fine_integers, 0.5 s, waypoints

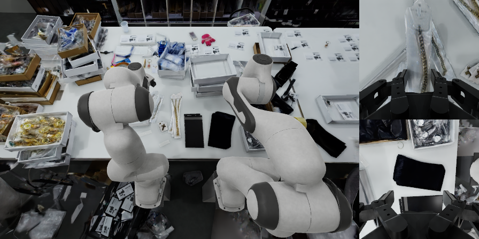R 334 -231 307, 1 0 -100, -100 2 -1, 85. L 477 296 109, 2 1 -100, -58 -81 -2, 40. Camera -164 43 1113, 45 2 -89, 3 -100 -1
33367,-23079,30660,-21933,22389,-23,8497,47750,29579,10898,-29767,9607,-180,4029

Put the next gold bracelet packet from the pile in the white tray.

33362,-23079,30655,-21934,22390,-21,8500,43305,41402,9918,-27405,15338,-26,44
